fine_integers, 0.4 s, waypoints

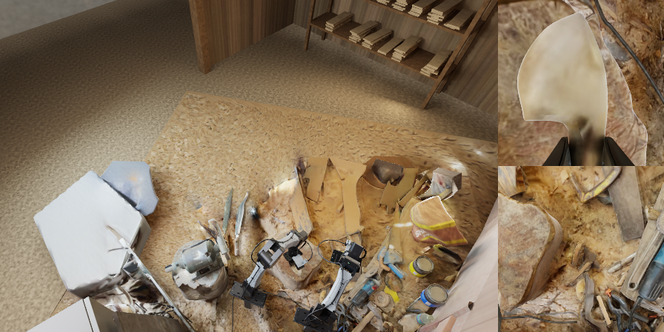R 275 -240 329, 47 -1 -88, -1 -100 0, 98. L 255 5 62, -32 -18 -93, -77 62 14, 21. Camera -429 22 1846, 57 23 -79, 37 -93 0
27490,-24013,32893,30417,-216,7589,9820,25529,487,6205,12213,-24866,291,2069

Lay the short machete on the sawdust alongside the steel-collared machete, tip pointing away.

27487,-23995,32905,30420,-210,7593,9820,25168,451,7631,11311,-24373,181,0
